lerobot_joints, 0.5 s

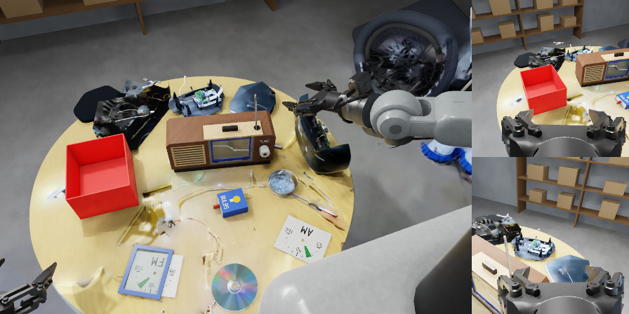R joints 19 20 -70 118 86 -13 31, 604 -189 269, 85 27 -46, 36 -92 13, 89. L joints 133 -48 -113 -122 -52 33 50, 304 453 337, 77 -32 -55, -39 -92 -1, 89. Camera -6 195 891, 58 -20 -79, -33 -94 0
{"right_j1.pos": 19.1, "right_j2.pos": 19.7, "right_j3.pos": -69.6, "right_j4.pos": 117.6, "right_j5.pos": 85.8, "right_j6.pos": -12.6, "right_j7.pos": 31.0, "right_grip.pos": 100, "left_j1.pos": 133.2, "left_j2.pos": -47.5, "left_j3.pos": -113.0, "left_j4.pos": -121.5, "left_j5.pos": -52.1, "left_j6.pos": 33.3, "left_j7.pos": 49.9, "left_grip.pos": 100}

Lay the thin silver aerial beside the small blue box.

{"right_j1.pos": 14.0, "right_j2.pos": 35.2, "right_j3.pos": -70.4, "right_j4.pos": 116.0, "right_j5.pos": 91.5, "right_j6.pos": -9.2, "right_j7.pos": 46.0, "right_grip.pos": 100, "left_j1.pos": 133.2, "left_j2.pos": -47.5, "left_j3.pos": -113.0, "left_j4.pos": -121.5, "left_j5.pos": -52.1, "left_j6.pos": 33.3, "left_j7.pos": 49.9, "left_grip.pos": 100}
